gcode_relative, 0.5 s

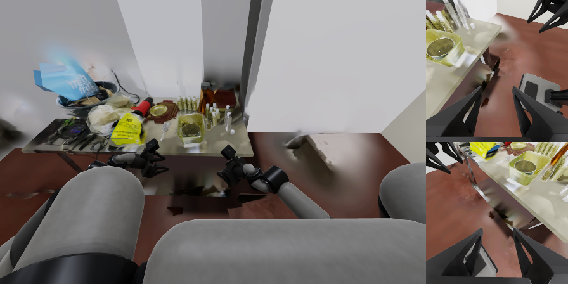R 450 14 135, 50 60 -63, 77 -64 0, 58. L 477 268 138, 33 -72 -62, -91 -42 0, 58. Base. Camera 64 58 706, 69 0 -72, 0 -100 0

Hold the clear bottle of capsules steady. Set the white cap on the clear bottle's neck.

T1 G91 G1 X0.0 Y0.0 Z0.0 A0.0 B0.0 C0.0 S57.7
T2 G91 G1 X0.0 Y0.0 Z0.0 A0.0 B0.0 C0.0 S57.2
M100 (base) 21.6 -10.4 0.0
